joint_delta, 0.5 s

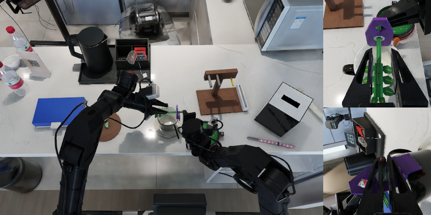R joints 43 119 -53 -43 -30 103, 411 -56 130, 91 18 -38, -38 -3 -92, 8. L joints -22 131 -101 20 -55 45, 413 21 161, 2 -89 -46, -100 -3 1, 21. Camera 2 28 918, 48 1 -88, 1 -100 0

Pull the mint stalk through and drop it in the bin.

R500500500500500500499 L500500500500500500536
